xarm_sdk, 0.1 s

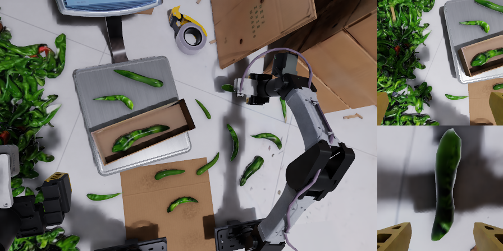R 505 -278 82, 20 3 -98, 98 -9 20, 54. L 280 347 410, 48 -2 -88, 0 -100 2, 94. Camera 314 177 851, 9 -26 -96, -9 -96 25
right.set_servo_cartesian([504.7, -277.7, 81.9, 168.4, -2.6, 85.3])
right.set_gripper_position(487)
left.set_servo_cartesian([279.5, 346.8, 410.3, 178.6, -28.8, 0.8])
left.set_gripper_position(850)

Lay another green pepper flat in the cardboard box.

right.set_servo_cartesian([513.2, -280.7, 47.8, 169.6, 0.2, 84.3])
right.set_gripper_position(484)
left.set_servo_cartesian([279.6, 346.7, 410.5, 178.6, -28.9, 0.8])
